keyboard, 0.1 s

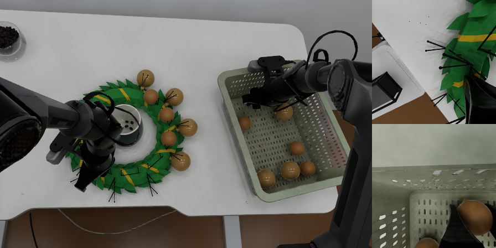R 295 821 456, -17 94 29, 96 10 25, 38. L -100 806 240, 0 100 1, 45 -1 89, 0. Camera 850, 11 90 41, 99 -12 0

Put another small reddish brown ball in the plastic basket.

R> a3 r10 s4 z12 L> s1
